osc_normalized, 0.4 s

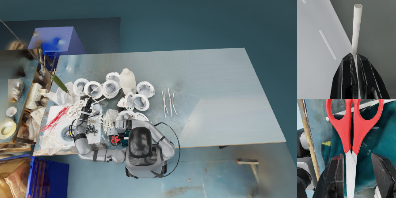R 149 154 53, -7 10 -99, 100 -4 -8, 33. L 352 332 253, 93 -30 24, 35 44 -83, 4. Camera -129 -23 1151, 46 -2 -89, -4 -100 0

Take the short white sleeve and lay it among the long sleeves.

[0.141, 0.015, 0.198, 0.466, -0.054, -0.030, 0.15, 0.000, 0.000, 0.000, 0.000, 0.000, 0.000, 1.00]
